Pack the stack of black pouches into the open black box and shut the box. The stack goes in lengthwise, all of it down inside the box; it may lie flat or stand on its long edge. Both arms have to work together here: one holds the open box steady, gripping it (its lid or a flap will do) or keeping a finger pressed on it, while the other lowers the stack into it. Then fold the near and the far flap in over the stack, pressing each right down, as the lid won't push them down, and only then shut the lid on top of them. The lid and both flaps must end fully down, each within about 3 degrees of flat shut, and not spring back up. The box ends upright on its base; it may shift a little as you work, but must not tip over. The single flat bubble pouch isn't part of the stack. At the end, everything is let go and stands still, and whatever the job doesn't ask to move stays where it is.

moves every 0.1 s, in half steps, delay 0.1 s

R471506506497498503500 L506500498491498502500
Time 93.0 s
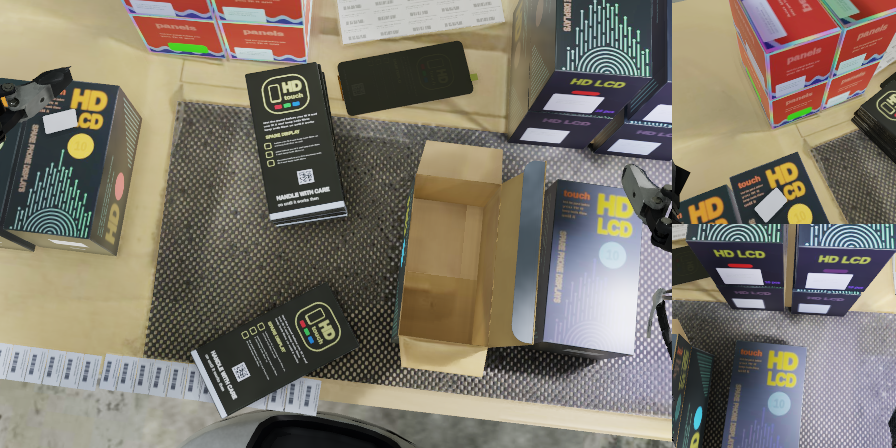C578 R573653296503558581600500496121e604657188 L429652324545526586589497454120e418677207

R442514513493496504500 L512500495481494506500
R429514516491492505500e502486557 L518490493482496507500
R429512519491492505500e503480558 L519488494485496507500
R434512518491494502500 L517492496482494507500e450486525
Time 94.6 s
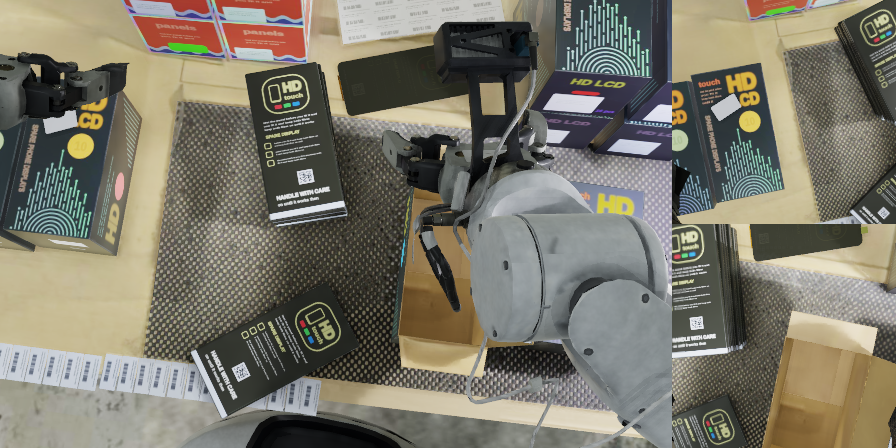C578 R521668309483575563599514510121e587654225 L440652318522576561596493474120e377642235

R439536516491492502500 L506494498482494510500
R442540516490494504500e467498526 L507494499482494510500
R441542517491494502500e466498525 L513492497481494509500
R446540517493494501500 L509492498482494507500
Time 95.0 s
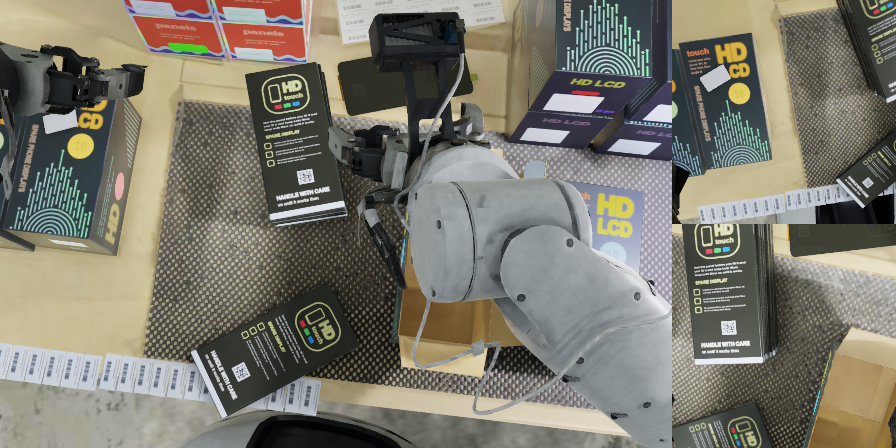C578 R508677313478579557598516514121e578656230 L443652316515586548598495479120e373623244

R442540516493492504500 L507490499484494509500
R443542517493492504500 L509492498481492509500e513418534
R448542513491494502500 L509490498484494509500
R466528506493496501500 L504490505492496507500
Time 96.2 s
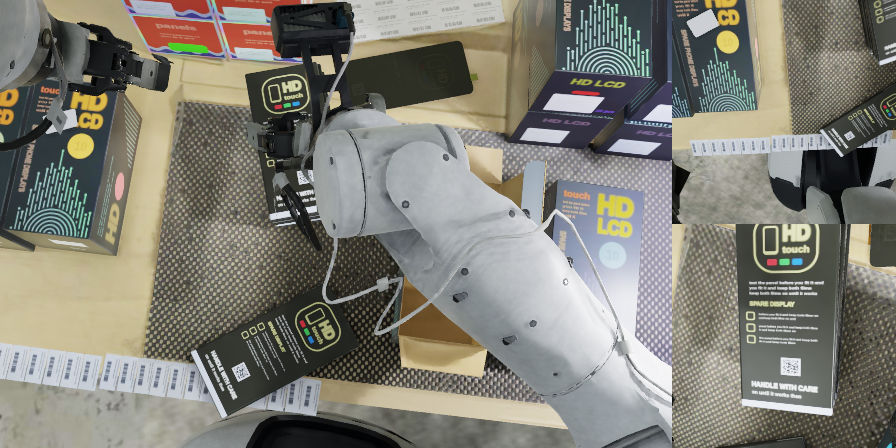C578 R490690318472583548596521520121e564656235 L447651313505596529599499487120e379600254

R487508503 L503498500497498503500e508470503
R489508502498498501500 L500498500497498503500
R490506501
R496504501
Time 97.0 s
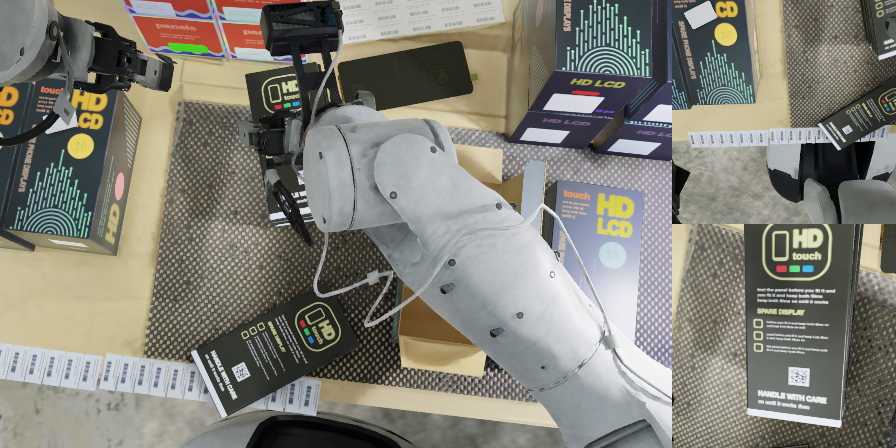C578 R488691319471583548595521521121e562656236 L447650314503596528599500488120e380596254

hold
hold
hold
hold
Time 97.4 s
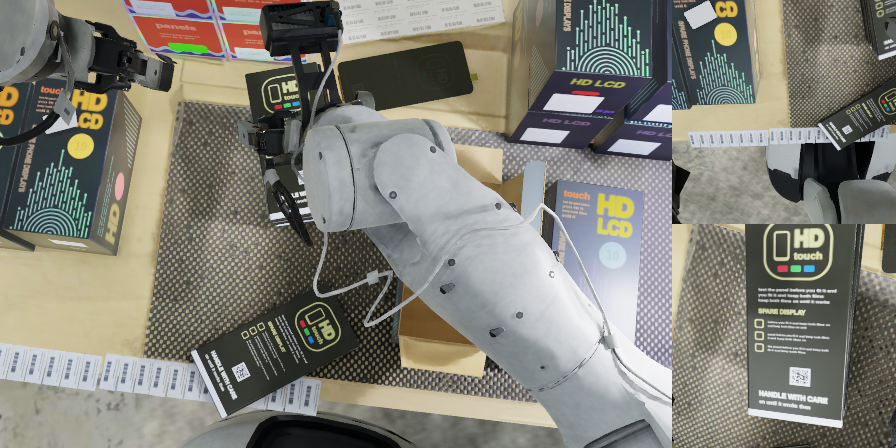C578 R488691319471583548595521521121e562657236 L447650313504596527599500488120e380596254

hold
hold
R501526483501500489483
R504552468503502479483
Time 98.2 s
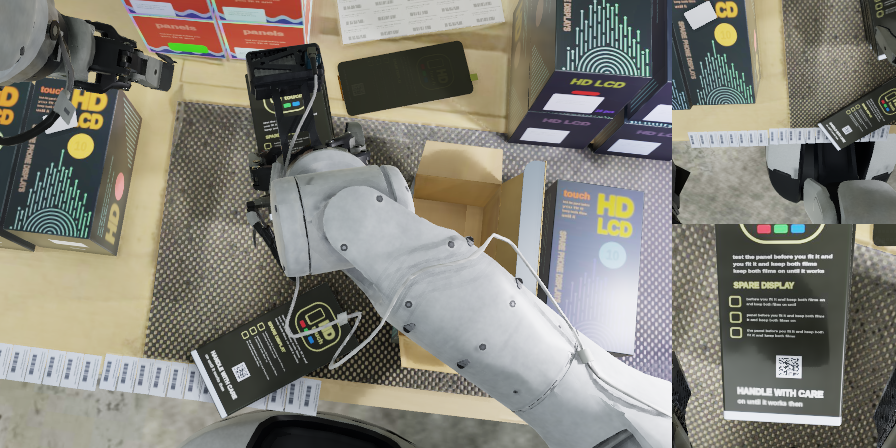C578 R489704312485585551598505520105e561659234 L447650313504596527599500488120e380595254

R501534483501500492500
R501524489502500493500e488516486
R500520494e487518485
R498520494
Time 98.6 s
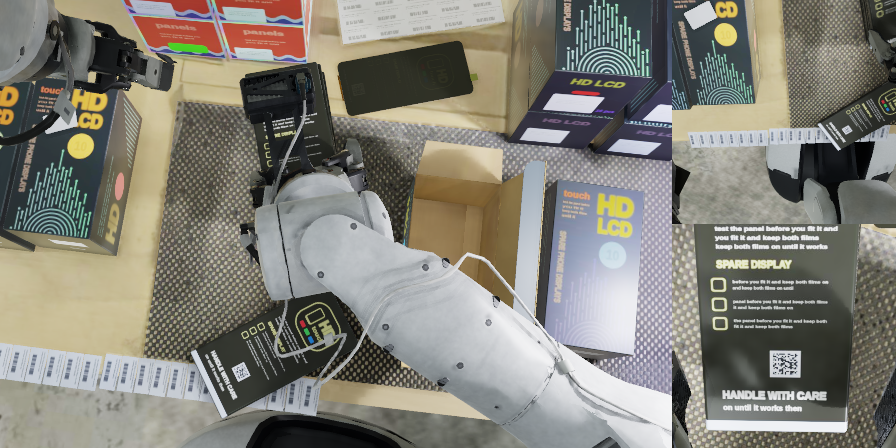C578 R489709311489585551598501521105e559661232 L447650313504596527599500488120e380595254

R500518500
R501514502
R500514500
R500514500e490514488
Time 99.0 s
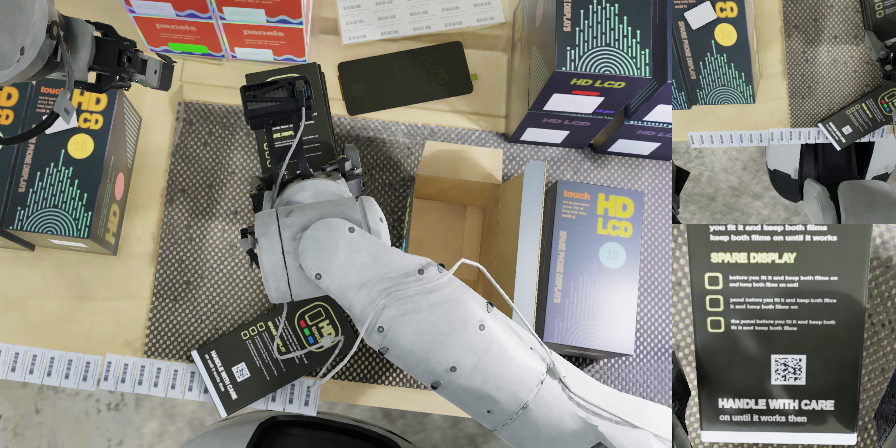C578 R489711311489585552598500521105e558663230 L447650313504596527599500488120e380595254

R500514500e487516485
R500510497
R500504497
hold
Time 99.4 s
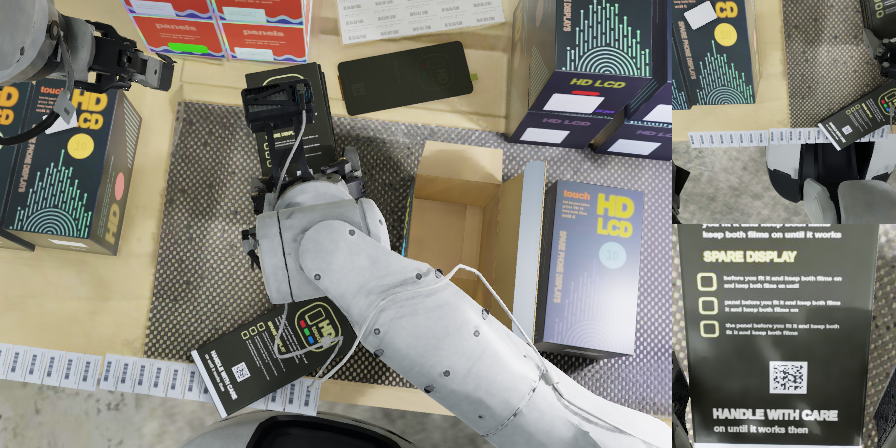C578 R488713311489585551598501520105e557665229 L447650313504596527599500488120e380595254

hold
R500500500500500500460 L500500500498500501479
R500500500500500500460 L500500500498500501479
R500500500500500500460 L500500500500500500486
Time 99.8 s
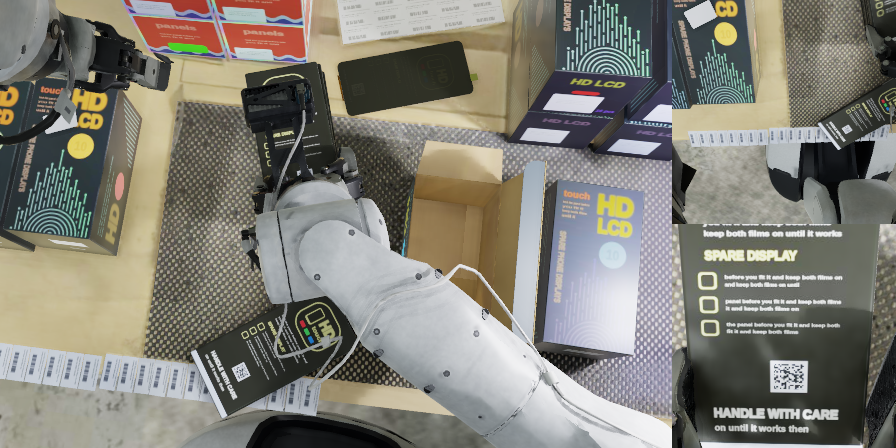C578 R488713311489585551598501520094e557665229 L447650313503596527599500488101e380595255

R500500500500500500460
R500500500500500500460
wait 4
R502472499500502503490 L518504500498500489500
R502444499 L537508500496500474500
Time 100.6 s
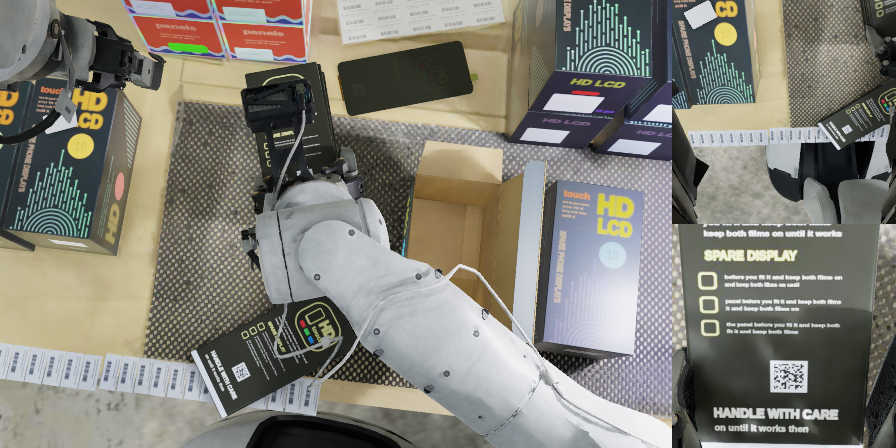C578 R488710310488586550598502520094e558665229 L450650313509596526599494488100e379597254

R504430502502506517490 L544510502497500469500
R506434500501512531490 L544512502497498469500
R510444496500516537490 L543512500497500469500e489518491
R508444493500514537490e511532458 L543512500497500469500e489516491
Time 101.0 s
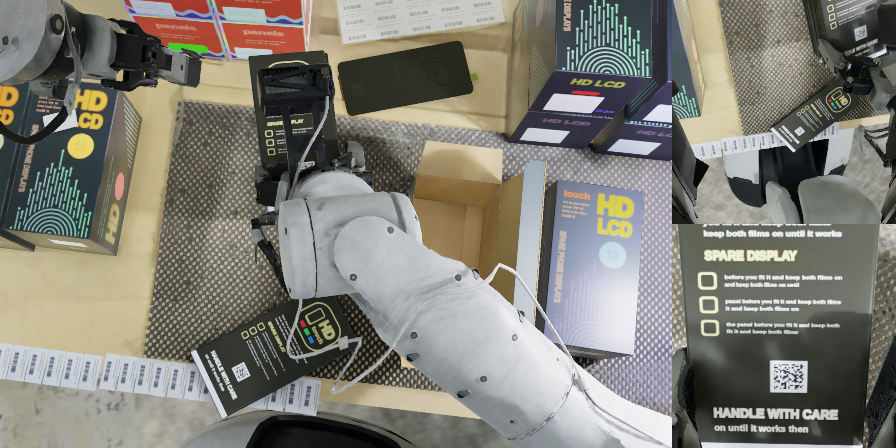C578 R489699310477583551597519513094e561666227 L459652313529593524596473488100e378602253

R511442491499514535490e506532455 L538512501496498471500
R512442487497516537490 L543512500496498471500
R515438484499516535490 L543512500496500471500
R520434483500514537490 L543512500495500470500
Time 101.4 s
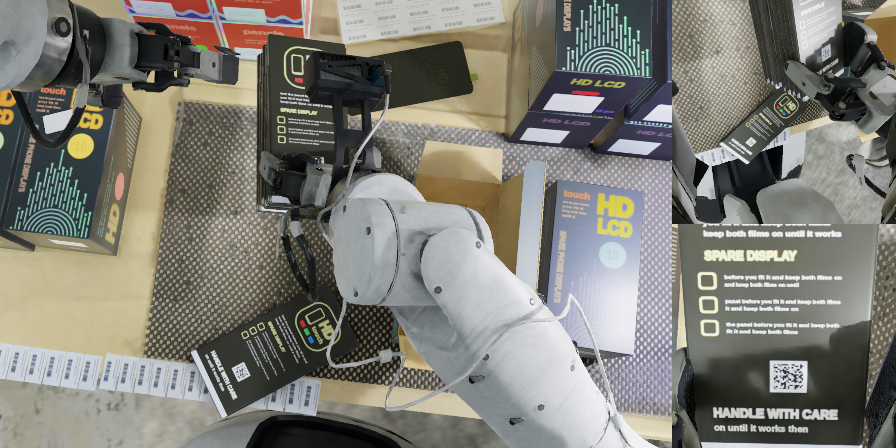C578 R492685306460574554589546502094e563671218 L469654313550584522586451489100e376607251

R518436484500512534490 L538512501496498471500
R518446487500512527490 L531512502497498476500
R514456488500510521490e482518470 L526510499497500481500
R508476493501506513490e480514477 L513506499498500491500
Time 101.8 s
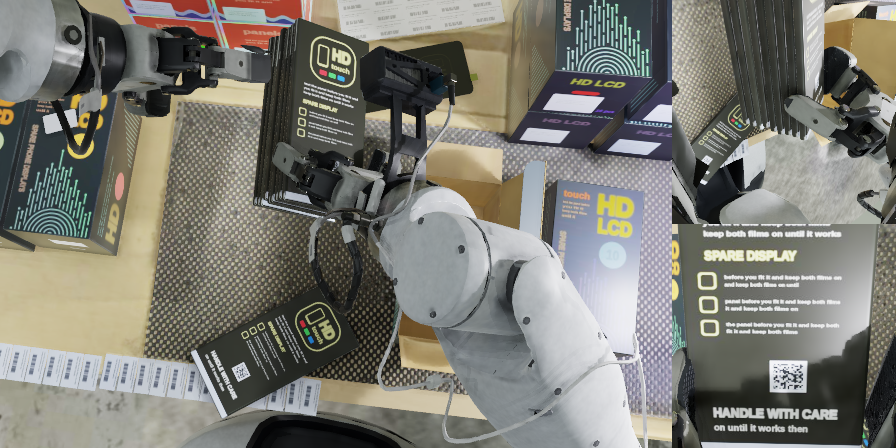C578 R495675304452567557580560496094e563675213 L475656313562575521578438490100e375610251

R503480492499504511490 L511504501499500493500
R505478493499504511490 L514502501499500490500
R506476495501504513490 L516504500499500490500
R505482496501504510490 L511502501498498491500
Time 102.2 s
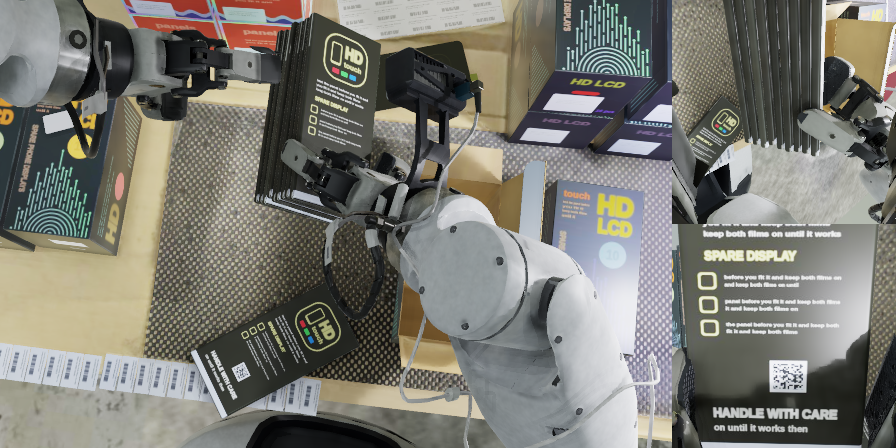C578 R496672303449564558575566494094e561676210 L477656313566572521575434490100e375612250

R505484496501504507490 L510502499499500493500
R502484496501504507490e481506490 L508502501500500494500
R503484497501502507490e480508489 L508502501499500496500
R502486496499502508490 L508502501498500494500
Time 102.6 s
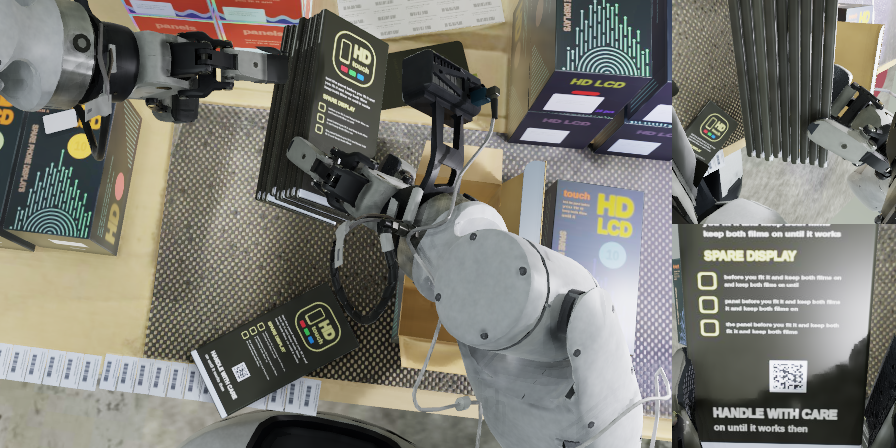C578 R497669302447561559572569492094e559677208 L479657313569569520572431491100e375613250

R503488497500502506490 L510502502
R500492497 L506502500
R499496498
hold
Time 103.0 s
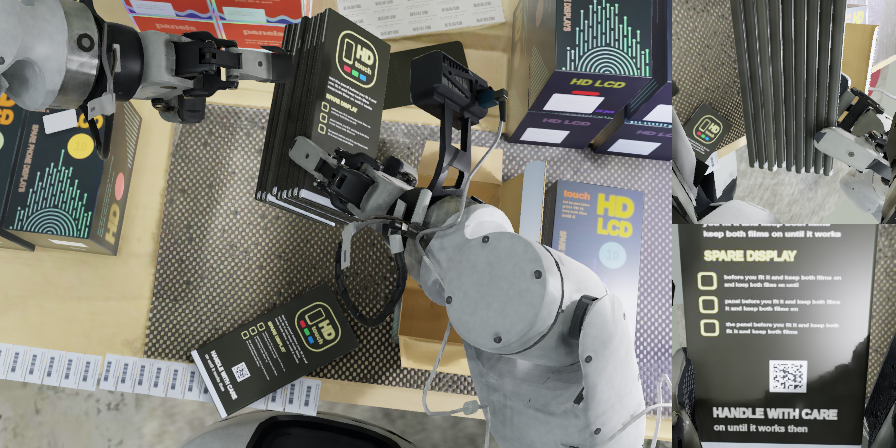C578 R497668302446560559570571492094e558678207 L480657314570568520571430491100e376614251

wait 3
L516516497
L530530495
L523526493
L519524494
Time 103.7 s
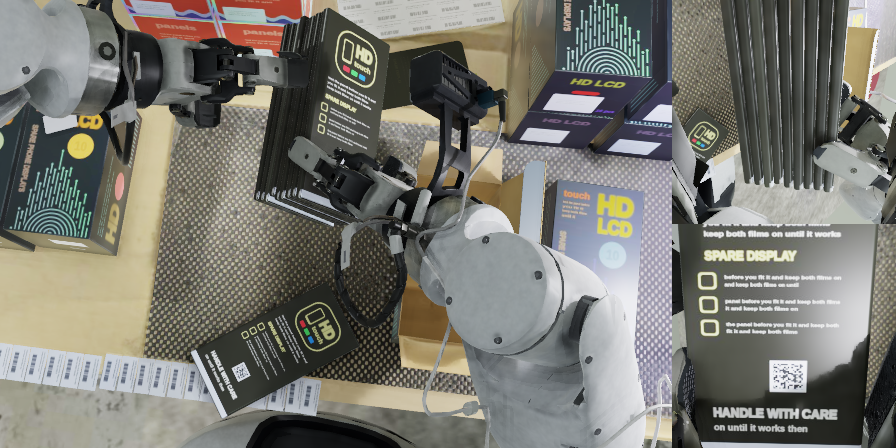C578 R497668302446560559570571492094e558678207 L485661313571568520570429491100e378615253

L520524499
L520528496
L510518499498498501500
L510516499
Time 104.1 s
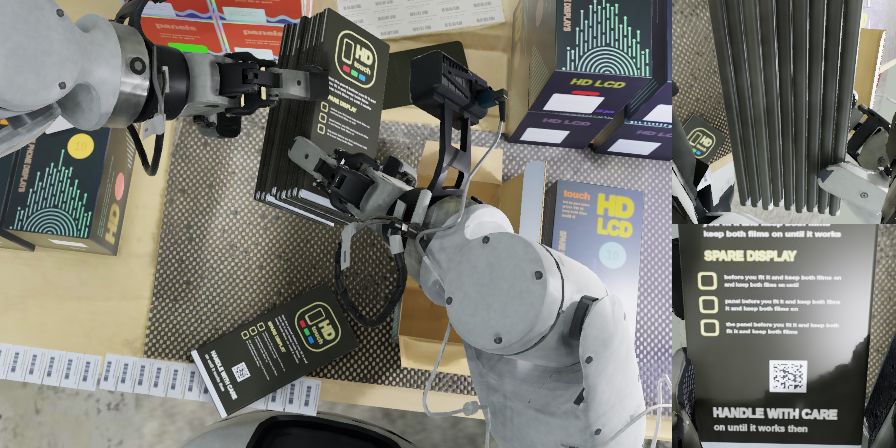C578 R497668302446560559570571492094e558678207 L488664313570568520571430492100e379617254

L511514498
L510516496
L507514499500500503500
L510514499
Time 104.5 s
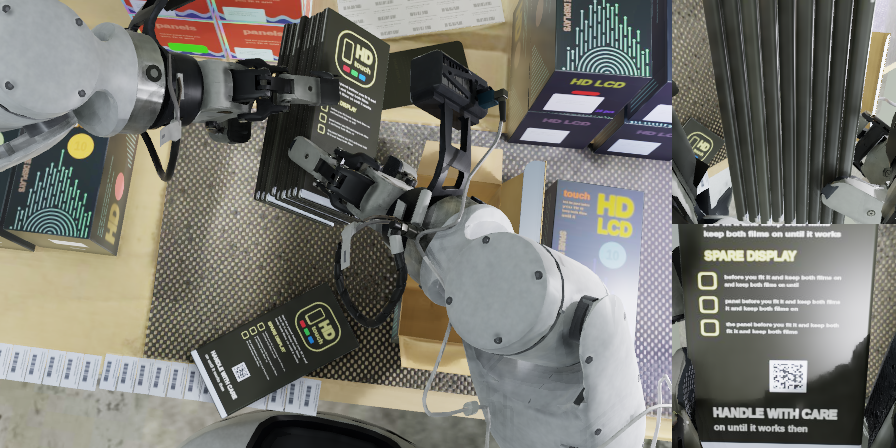C578 R497668302446560559570571492094e558678207 L490667312570569520571430492100e381618255

L510514499
L507512499
L503508500
hold
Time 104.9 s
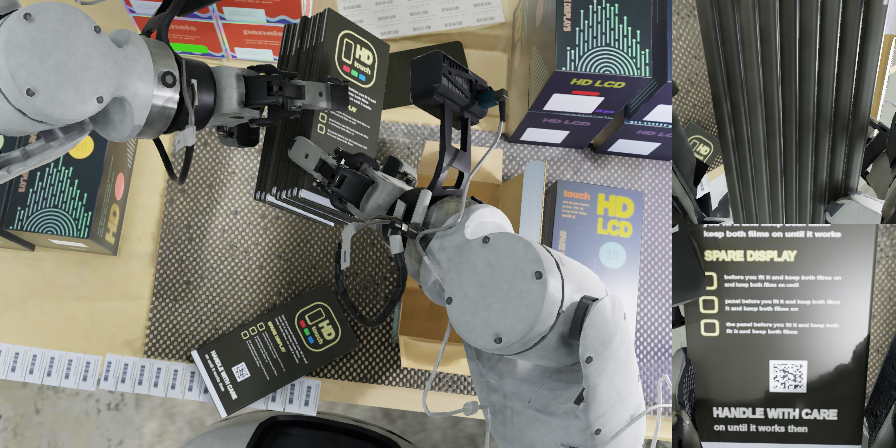C578 R497668302446560559570571492094e558678207 L491668312570569520571430492100e382619256

hold
hold
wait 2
L500502500498500501460
L500500500500500500460
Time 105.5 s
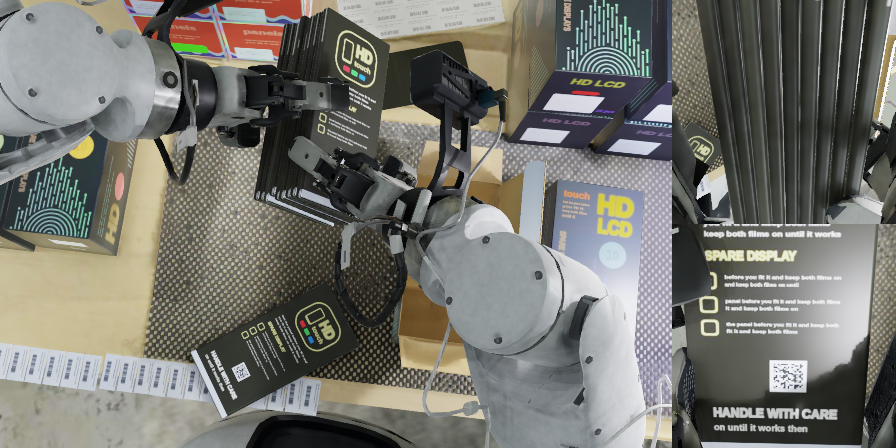C578 R497668302446560559570571492094e558678207 L491669312569569520572431493083e382619256

L500498500500500500460
L498498501500500500460
L500498500500500500460
L500498500500500500460
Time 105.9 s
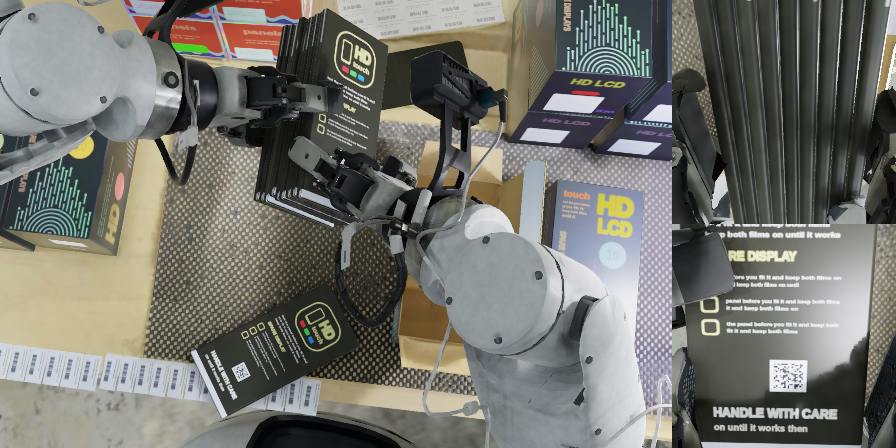C578 R497668302446560559570571492094e558678207 L491669312569569520572431493078e382619256

hold
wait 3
R503498497500500500525
R505496496500500500525
R525482481500500500522
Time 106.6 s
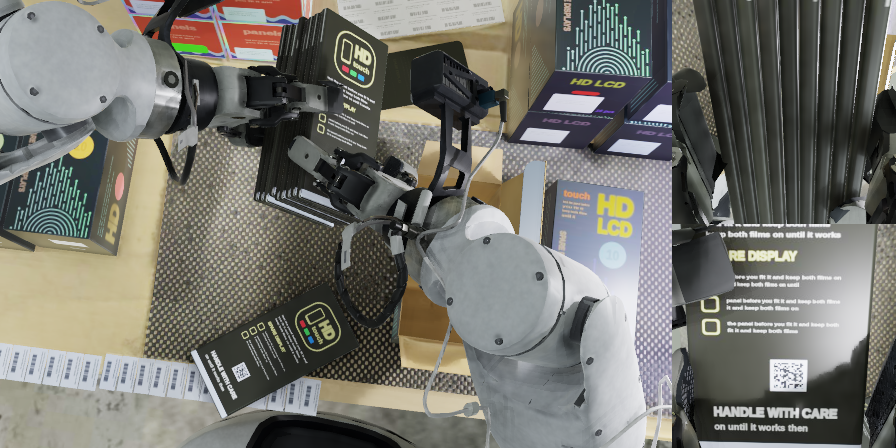C578 R497667301446560560570571492112e559678207 L491668312569569520572431493078e382619256

R546470468500500500506
R540476476
R543482476499500496500
R553484470496498493500
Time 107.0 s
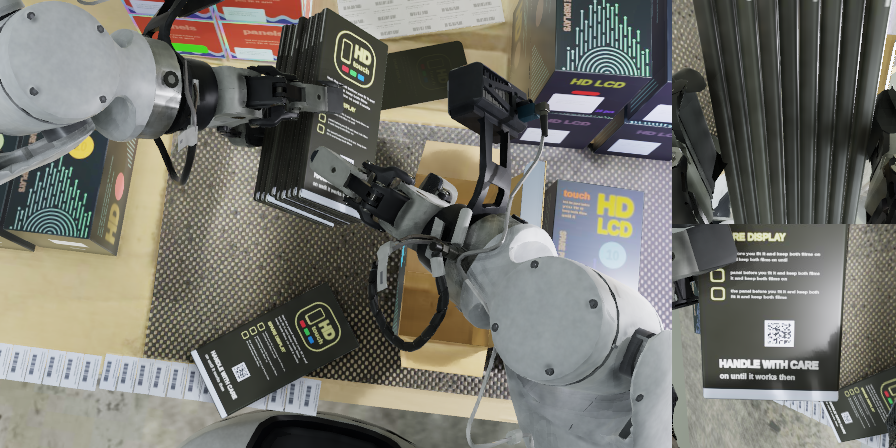C578 R505663295446560559570571492118e565677206 L491668312569569520572431493078e382619256

R557480477501500492500
R557482477499500490500 L509504489501500510490
R563484472498498489500e588466498 L519506476503500521490
R563484477498500489500e591460495 L528502471506502522490
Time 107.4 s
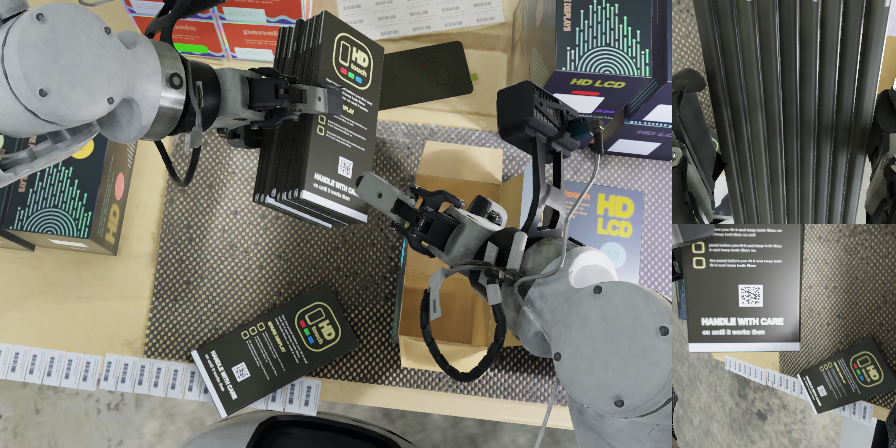C578 R518659289449565557575566491118e578672204 L493670309562575521578438493078e385618259

R568488481499500487500 L530500471506502522490
R566486475498498489500 L528502471505502524490
R564488476499500487500 L529500472506502522490
R568494481499500487500 L527502474506502522490
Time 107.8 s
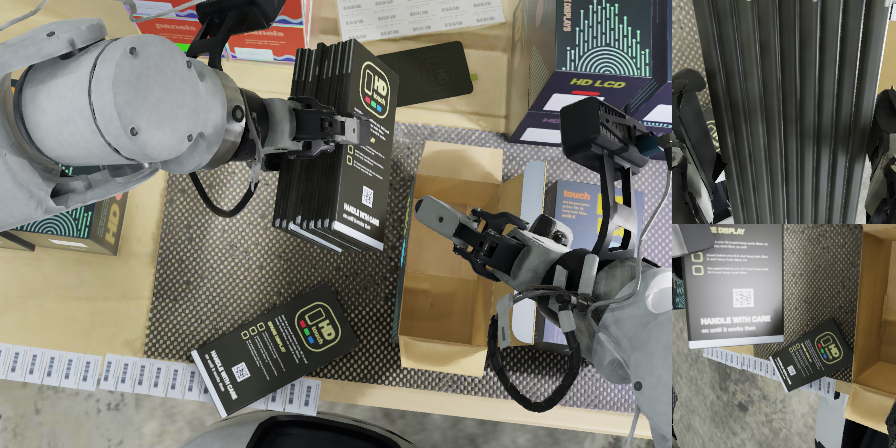C578 R530657284454569555580560492118e592666201 L497670304549584524587452492078e392613265

R571504481498498489500 L528504471504502523490e551418538
R566508485496500490500 L526502472506502522490
R566512485496502490500e549464455 L517500483511502525490
R572516488498500491500e548462448 L520502477508502527490
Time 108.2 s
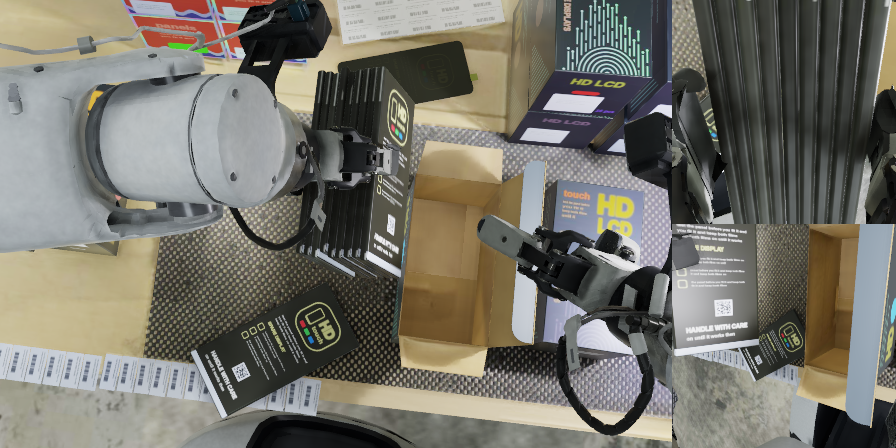C578 R541657282457573554583555492118e600661195 L502671299537589525593464491078e402601270

R570518489498500491500 L520502480507502526490e584398512
R565520489496502493500 L518500487510500523490
R557516490496502493500 L515502490507500520490
R549516492496502493500e534460463 L515502487504502517490
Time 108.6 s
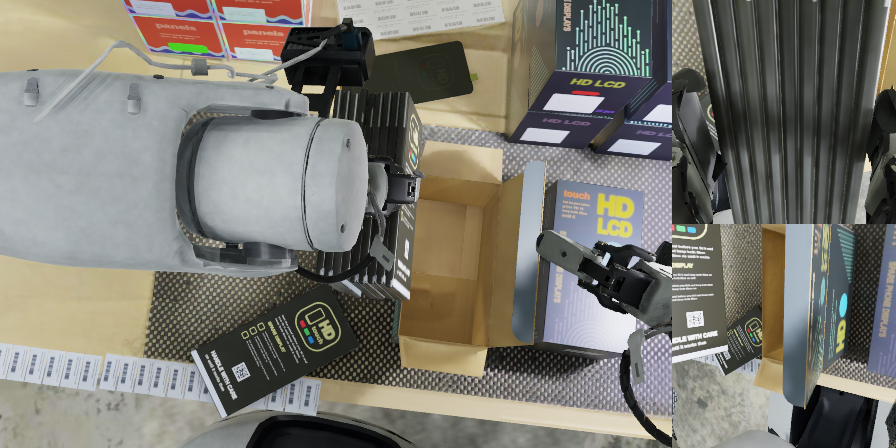C578 R553660280461575553586550492118e606655187 L506672294523593527597479490078e417585272

R539512493498500494500e536454466 L512500492506500513490e559450489
R534512494498500494500 L509500495505500512490e548456488
R519508497 L508500493505502512490
R507504499e516472488 L509500492505500512490
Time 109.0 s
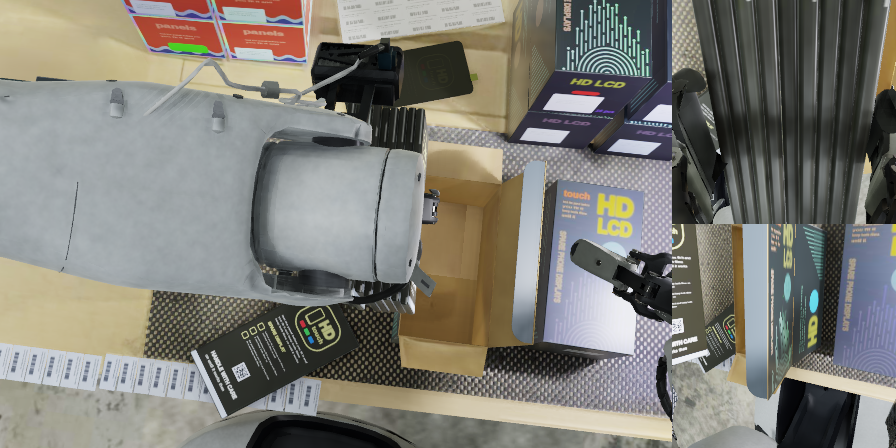C578 R559662279463577553587548491118e611649182 L507672292514594530599488490078e428577270

Re521466490 L511502491504500510490e552466484
R506504498 L510500494504500510490e553462478
L506500498504500510490
L507500496504500510490
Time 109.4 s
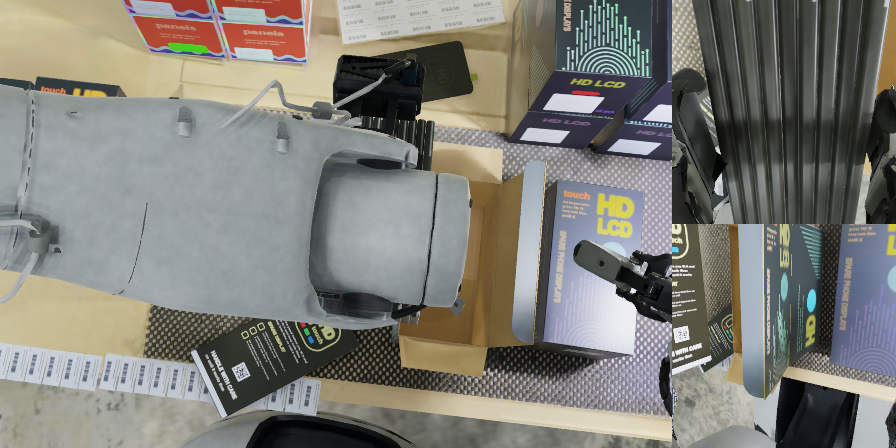C578 R559662279464577553588547491118e613645180 L509672289508595531599495490078e437572267

Re513474494 L509502495504500510490e547470475
Re516470494 L507500496502502506490e545462469
R504502499 L501496504
L498498507
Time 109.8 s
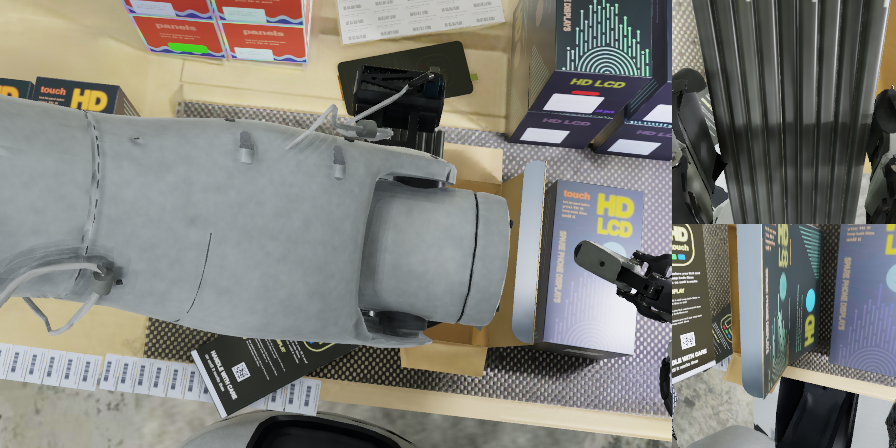C578 R559662279464577552588547491118e614643180 L510673288504595532599500489078e443568264

hold
hold
hold
hold
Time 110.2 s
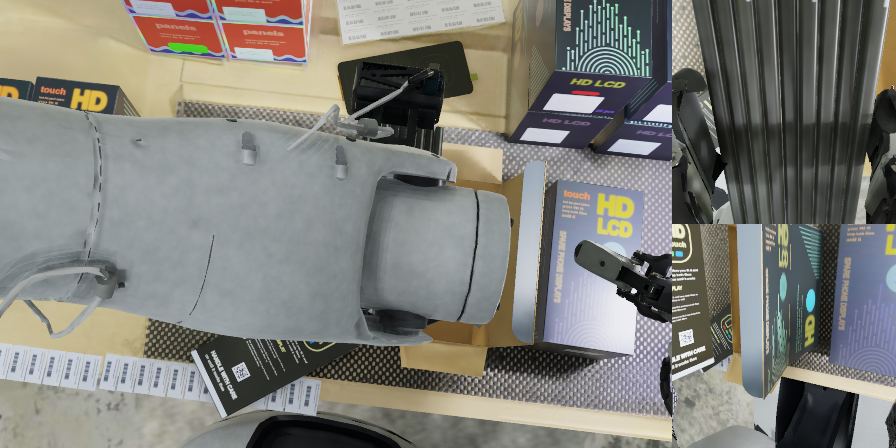C578 R559662279464577552588548491118e614643180 L510673288504595532599500489078e444567263

hold
hold
hold
R486526502500500500472
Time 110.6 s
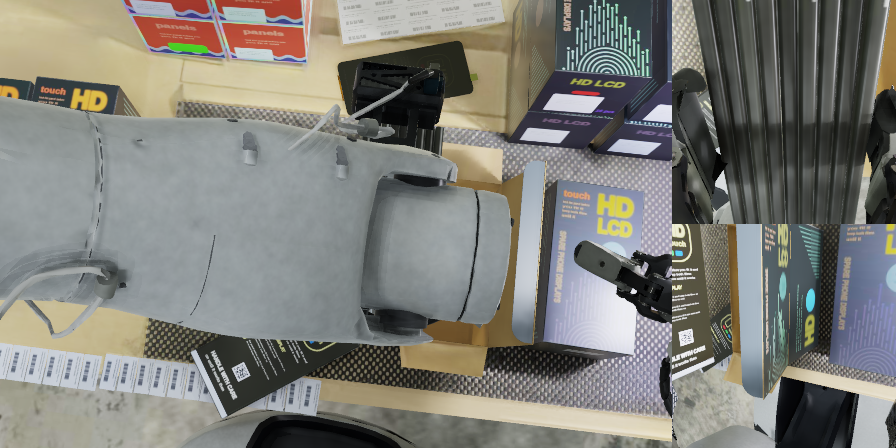C578 R559663279464577553588547491113e614644180 L510673288504595532599500489078e444567263

R471552504500500500472
R461566497497500503482
R466558498
R472548498
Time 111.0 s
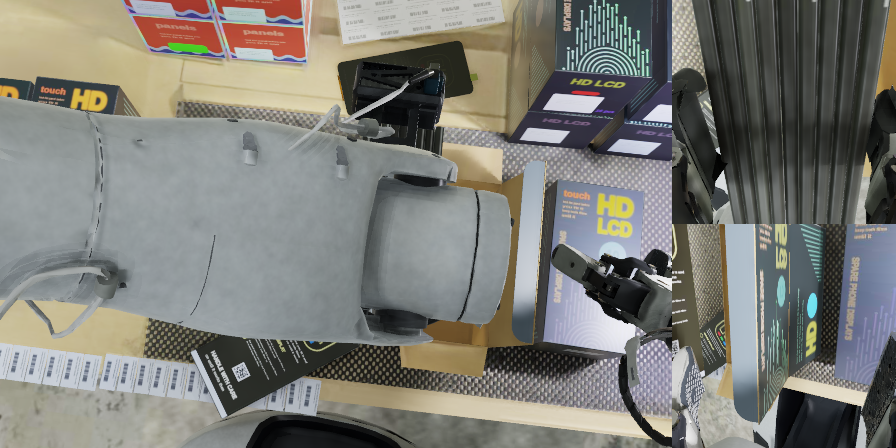C578 R554672279464577553587548490091e612647180 L510673288504595532599500489078e444567263

R477538498
R483530499
R487526501
R490522501
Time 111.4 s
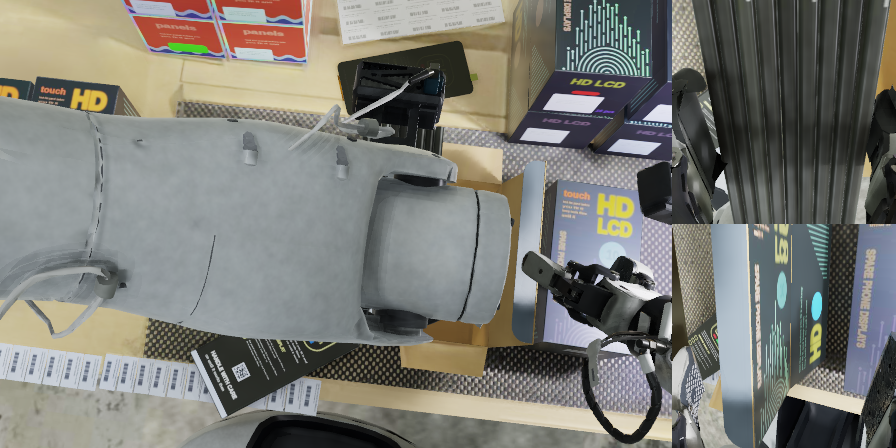C578 R550679279464577553587548490091e610650179 L510673288504595532599500489078e444567263

R490518501
R493514501
R493512501
R493512501
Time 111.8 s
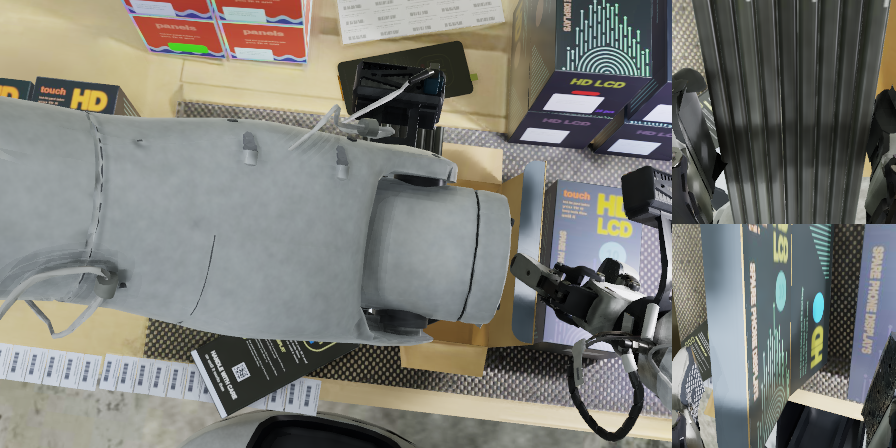C578 R549681279464577552587548490091e609652179 L510673288504595532599500489078e444567263

R493514501
R496512501
R497506500
hold
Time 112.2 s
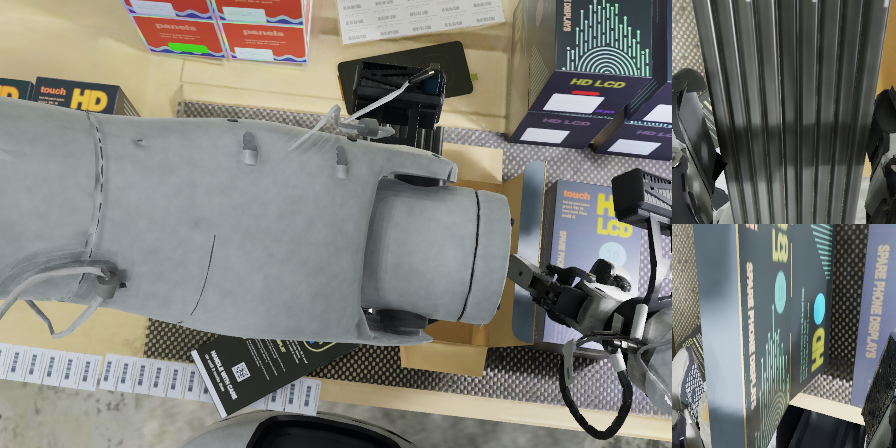C578 R548683279464577552587548490091e609653179 L510673288504595532599500489078e444567263

hold
hold
R504504502501500507460
R510506502502500514460
R516510500500502518460 Le520474477
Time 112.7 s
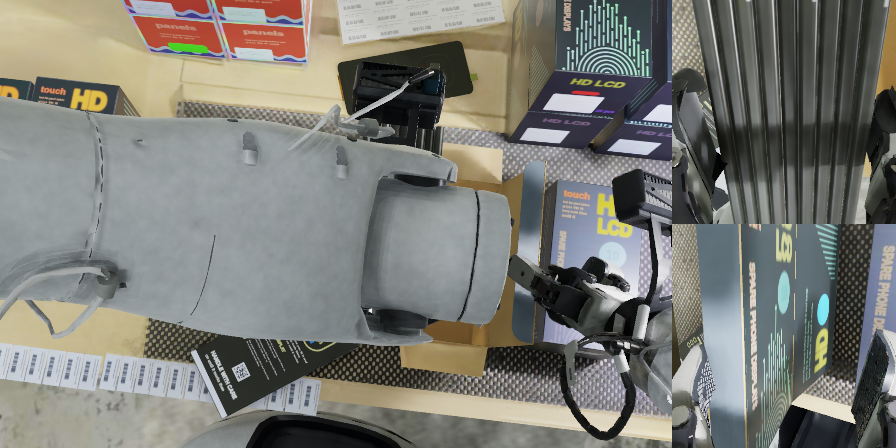C578 R548684280458574553584554492054e608653176 L511673288504595531599499489078e445566262

R516510500501502520460 Le526466469
R514510498501502520460 L495494507
R516512497500502518467
R514512498500502518483 L524508497e546482471
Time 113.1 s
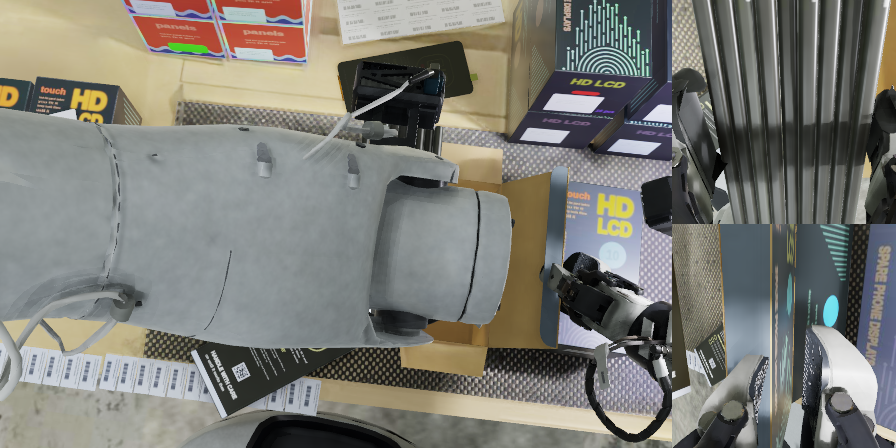C578 R550685279449567554577564492003e606655171 L510672289503595532599500489078e449564259

R513512499501502520500 L549518492502502499490e574490463
R511510501503502519500 L553514497506502500490
R511508501502502514500 L543512500
R510506499499502511499 L537512497502502499490
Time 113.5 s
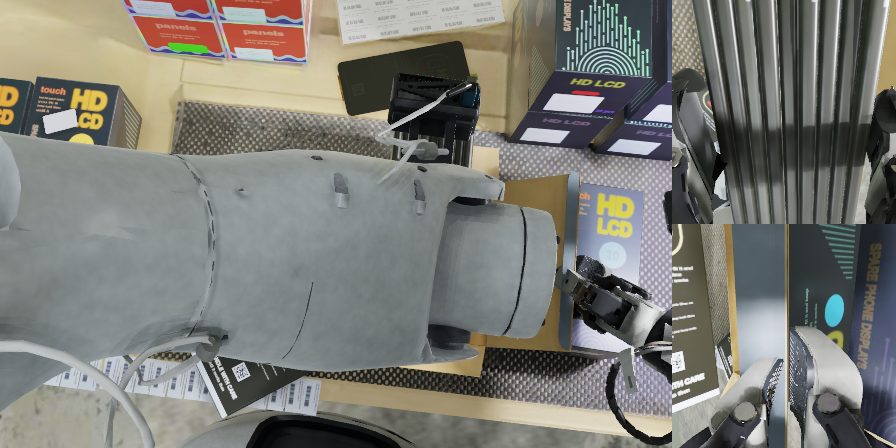C578 R552687279441559555567574493002e604657167 L520676287504594534599500489078e458564256

R507504499500500506499 L521508497e531498481
R504502499501500504499 L519506497e530496479
R503504500501500507499 L517504504
R504504502501500507499 L518504503
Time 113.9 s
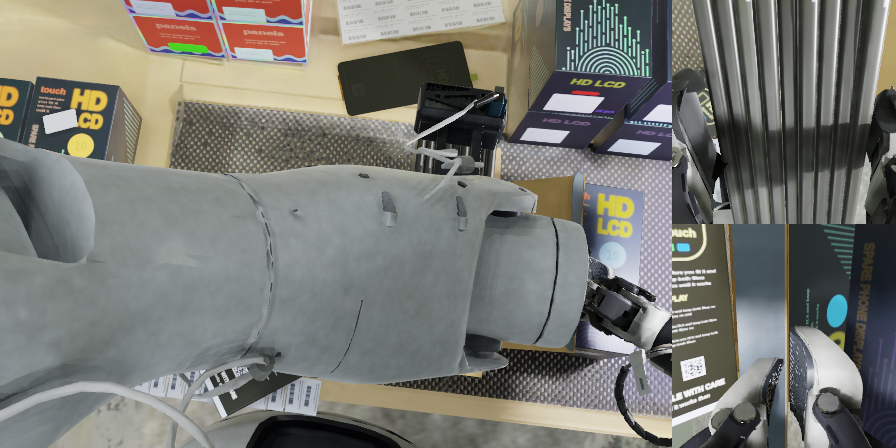C578 R553688279438556555564576494002e603657166 L524677287505594534599499488078e462566254

R506504500 L514506498
R504502499500500503499 L513506497501500502490
R504502499500502506499 L514506498
R503504500 L514506498
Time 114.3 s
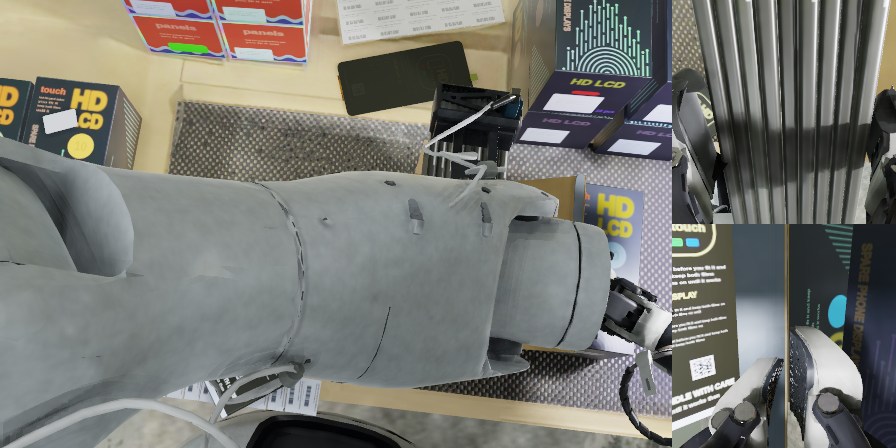C578 R553688279437554555562578493002e602658166 L527678287504594535599500488078e465567254

R503502500501500504499 L513504499
L509504498
L504502499
hold
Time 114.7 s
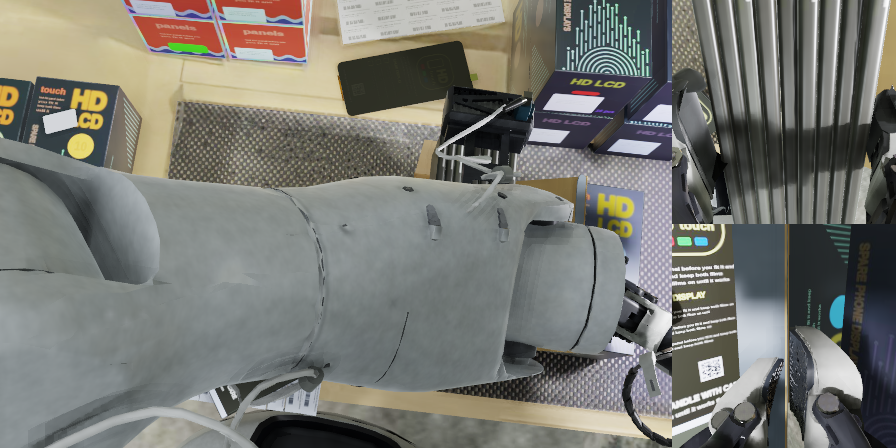C578 R553688279436553556561579494002e602658165 L528678287504594535599500488078e466568254

hold
hold
hold
hold
hold
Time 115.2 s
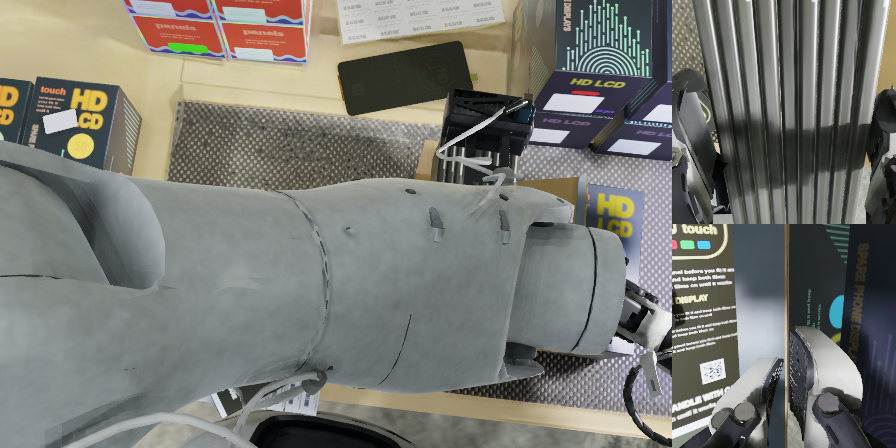C578 R554688279436553556561579494002e602658165 L528678286504594534599500488078e466568253

hold
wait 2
L496512495507500499490
L493522492511498498490
L492532488507498499490
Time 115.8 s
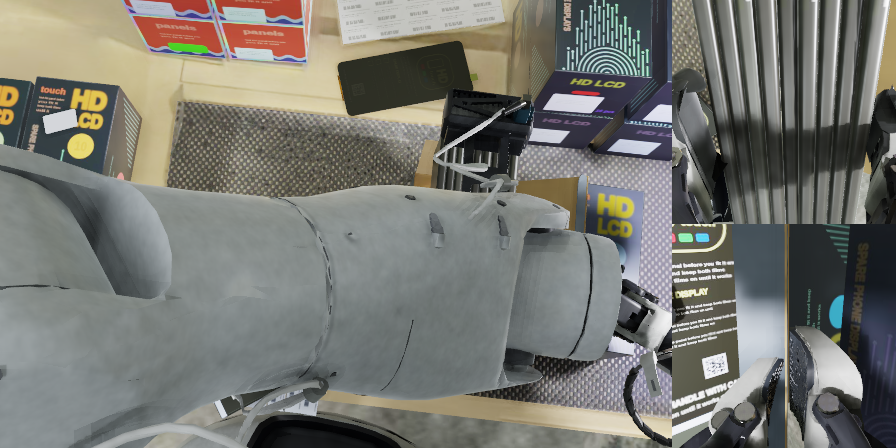C578 R554688279436553556561579494002e602658165 L528681286505592539599499489078e467569253

L495534494
L496524495e497522518
L495514491e492516518
L499508487496500501490
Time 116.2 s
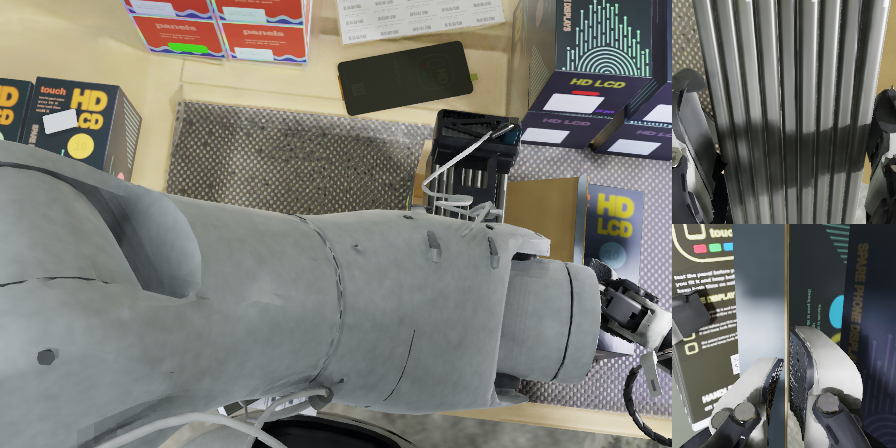C578 R554688279436553556561579494002e602658165 L527684286505591540599499489078e468571254

L499514490489502502490
L502516499486502502490
L500514506490498501490
L498514504493498501490
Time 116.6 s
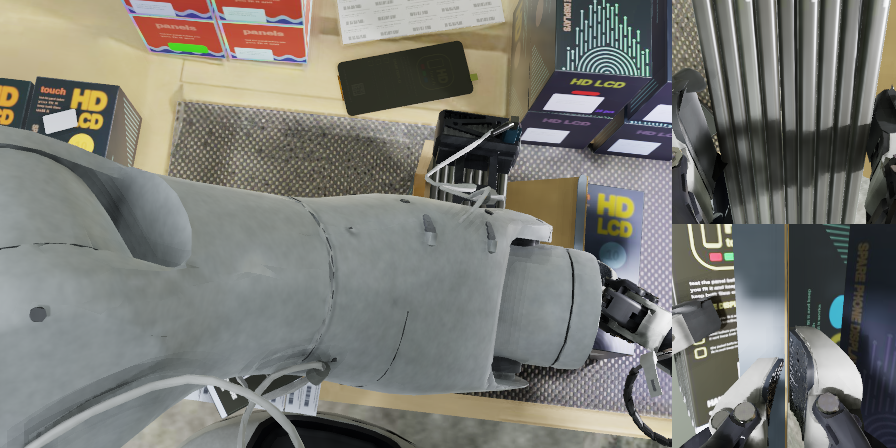C578 R554688279436553556561579494002e602658165 L527687285504594533599500489078e467573256

L497516503
L497516503496500501490
L500516503494500500490
L501510502
